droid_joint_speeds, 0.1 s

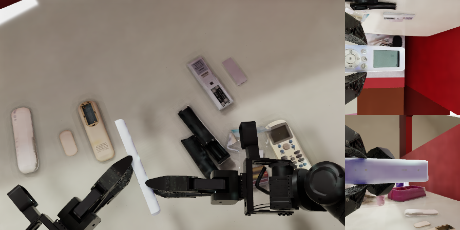R joints 13 -25 16 -94 -87 45 30, 297 5 191, 39 92 -1, 0 0 -100, 48. L joints 0 38 -33 -88 103 34 -31, 352 16 191, 43 -91 0, 0 0 100, 48. Camera 154 16 1181, 25 -10 -96, -38 -92 0

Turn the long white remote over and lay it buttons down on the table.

[0.00, -0.01, 0.00, 0.00, 0.00, 0.00, 0.00, 0.97, 0.00, 0.00, 0.00, 0.00, 0.00, 0.00, 0.00, 0.22]
